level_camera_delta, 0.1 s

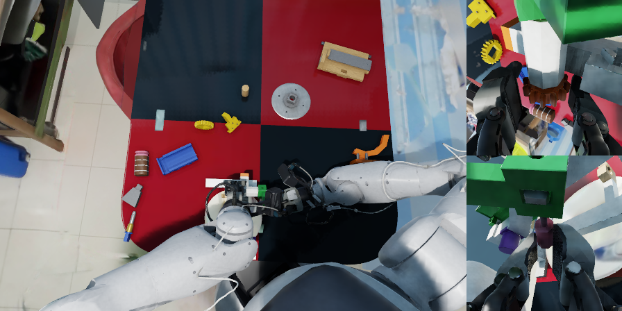R 81 881 43, -96 9 -27, -12 73 67, 13. L -2 841 90, 0 86 50, -3 50 -86, 41. Camera 994, 0 97 22, 100 0 0

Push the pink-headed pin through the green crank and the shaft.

R499495507500501500487 L500500500500500500459
